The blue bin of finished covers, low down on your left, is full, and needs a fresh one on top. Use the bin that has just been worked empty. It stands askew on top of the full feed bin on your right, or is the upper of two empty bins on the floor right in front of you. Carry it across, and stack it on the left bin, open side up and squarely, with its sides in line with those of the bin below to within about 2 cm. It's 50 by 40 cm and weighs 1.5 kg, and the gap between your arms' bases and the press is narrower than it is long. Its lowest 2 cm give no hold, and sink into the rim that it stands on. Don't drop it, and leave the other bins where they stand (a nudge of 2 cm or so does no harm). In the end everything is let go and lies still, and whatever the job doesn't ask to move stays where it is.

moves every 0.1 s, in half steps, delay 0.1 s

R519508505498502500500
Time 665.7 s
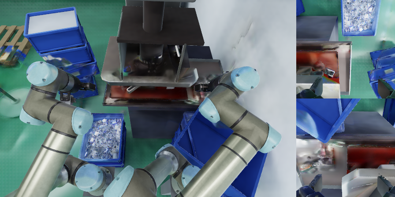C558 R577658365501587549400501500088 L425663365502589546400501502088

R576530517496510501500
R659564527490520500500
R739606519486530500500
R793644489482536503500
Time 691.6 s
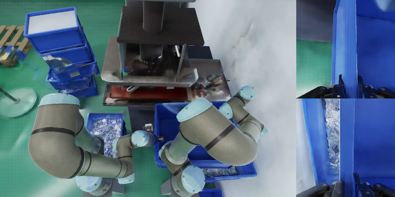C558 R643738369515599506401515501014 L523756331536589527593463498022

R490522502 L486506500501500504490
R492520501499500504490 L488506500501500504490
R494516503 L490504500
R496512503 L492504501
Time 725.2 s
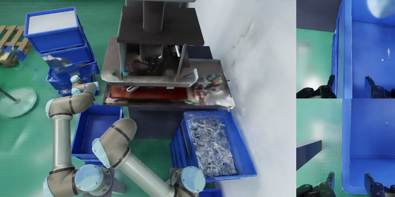C558 R430844328507600504498496600051 L372840451529594483502482402051

hold
hold
hold
hold
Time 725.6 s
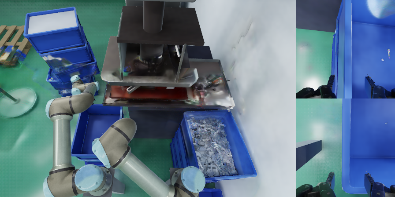C558 R430844328507600505498496600051 L372840451529594483502482402051

hold
hold
hold
hold
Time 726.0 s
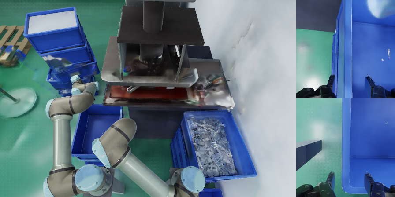C558 R430844328507600505498496600051 L372840451529594483502482402051

done
